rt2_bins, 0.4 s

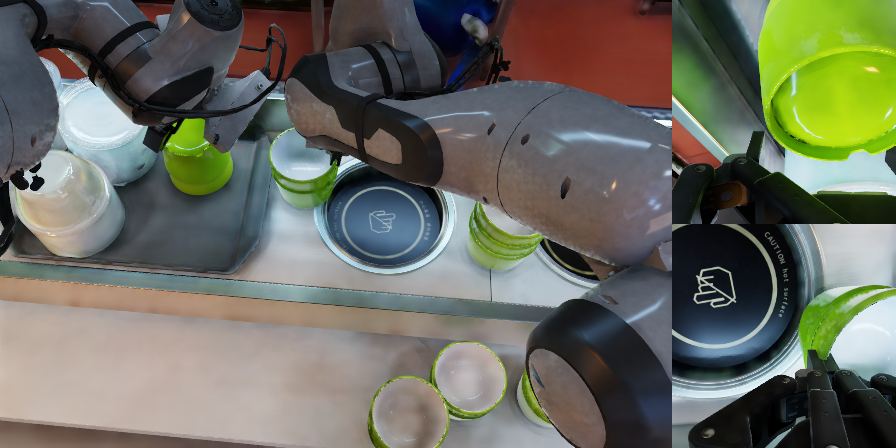R 593 18 209, 0 14 -99, -3 99 14, 4. L 629 288 214, 18 40 -90, -92 39 -2, 88. Camera 57 -27 961, 48 4 -88, 8 -100 0

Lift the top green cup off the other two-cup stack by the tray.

0 128 128 161 128 128 128 255 128 129 169 128 128 128 0
